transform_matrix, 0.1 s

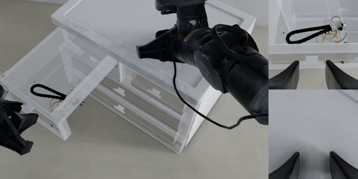R 425 -58 245, 68 30 -67, 39 -92 -1, 37. L 256 196 183, 63 -32 -71, -45 -89 0, 33. Camera 9 -50 710, 53 8 -84, 15 -99 0
right matrix: 0.617 0.391 0.683 0.425 0.254 -0.920 0.297 -0.058 0.745 -0.011 -0.667 0.245; gripper: 0.037
left matrix: 0.631 -0.455 0.628 0.256 -0.324 -0.891 -0.319 0.196 0.704 -0.002 -0.710 0.183; gripper: 0.033

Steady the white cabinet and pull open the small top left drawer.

right matrix: 0.639 0.405 0.654 0.416 0.281 -0.914 0.292 -0.055 0.716 -0.003 -0.698 0.268; gripper: 0.036
left matrix: 0.634 -0.452 0.627 0.256 -0.323 -0.892 -0.317 0.196 0.703 -0.002 -0.711 0.182; gripper: 0.044
